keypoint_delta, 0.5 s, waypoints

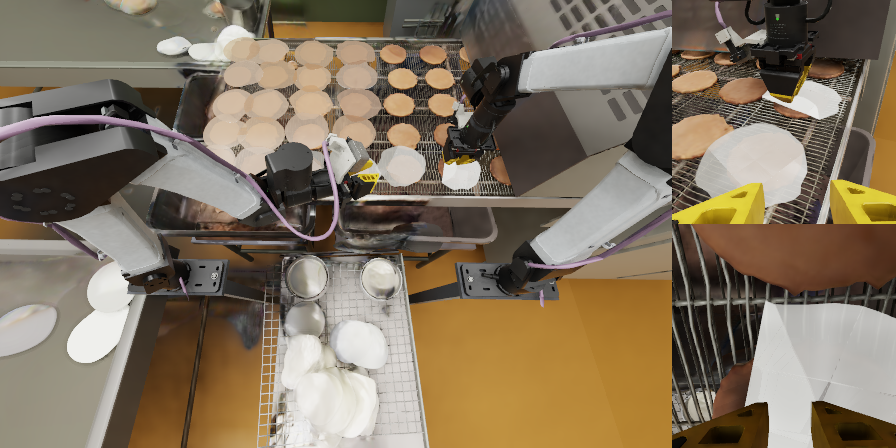R 313 530 385, -2 100 -1, 100 2 -2, 18. L 72 431 286, 91 16 37, 38 -1 -93, 28. Camera 926, 0 93 36, 100 0 0

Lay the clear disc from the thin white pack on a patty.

R501501500516500498493499499 L500500500502500496499500504
